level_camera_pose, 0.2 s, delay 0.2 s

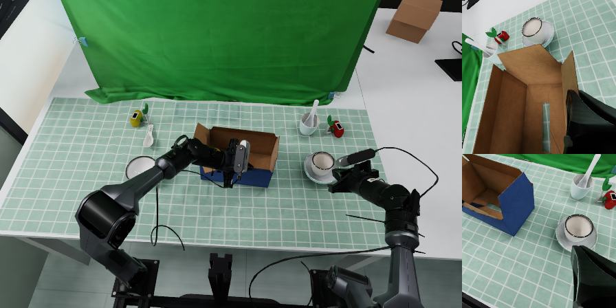R 325 719 378, -25 71 66, 94 0 34, 0. L 73 767 420, 74 66 17, -13 38 -92, 3. Camera 938, 2 85 52, 100 -3 0
R581680344475571566594500534000 L518692355574566517487538408003

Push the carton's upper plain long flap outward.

R564673356466572560580488559000 L518691355574565518489538408000
